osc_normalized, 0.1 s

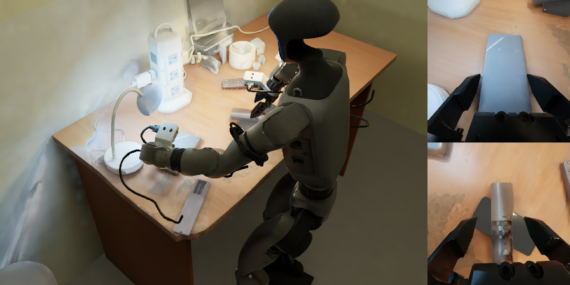R 207 -175 59, 46 16 -87, 30 -95 -1, 81. L 333 97 21, 9 -74 -67, -99 -14 2, 82. Camera -218 807 898, 37 -63 -68, -86 -51 0

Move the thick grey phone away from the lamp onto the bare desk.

[0.000, 0.000, 0.000, 0.000, 0.000, 0.000, -1.00, 0.002, 0.000, -0.013, 0.000, 0.000, 0.000, -1.00]
